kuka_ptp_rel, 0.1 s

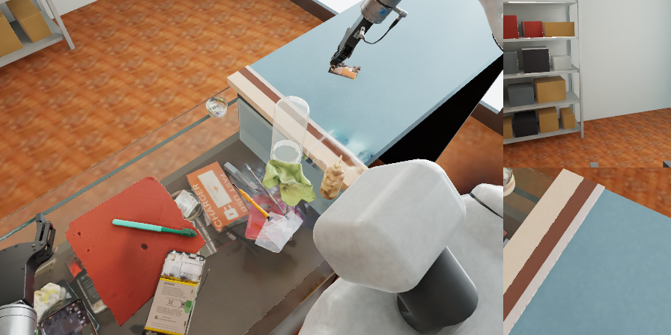R joints 41 56 -91 -57 -97 -92 149, 438 -397 72, 30 17 -94, 50 -86 1, 9. L joints -1 -108 45 121 108 75 -151, 430 314 157, 92 -27 -27, -29 -96 -1, 62. Camera 45 200 651, 42 -36 -83, -65 -76 0

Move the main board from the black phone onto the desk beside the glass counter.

R: PTP_REL {A1 -0.91, A2 1.24, A3 -0.36, A4 0.47, A5 -0.63, A6 1.44, A7 -0.79}
R: GRIP(0.0)
